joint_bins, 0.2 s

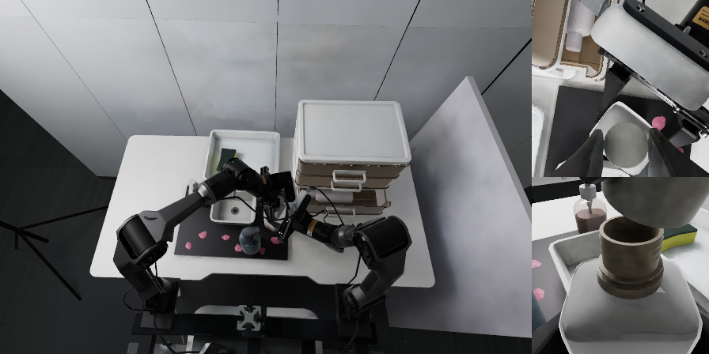R joints 26 102 -18 -37 -60 5, 253 -51 131, 47 82 -34, 87 -49 1, 67. L joints -47 104 -91 -16 60 38, 255 -61 229, 8 -45 -89, -99 -16 0, 31. Camera -86 -45 1047, 46 3 -89, 4 -100 -1

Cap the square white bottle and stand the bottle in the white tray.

128 128 128 128 128 128 146 128 128 130 128 126 129 52
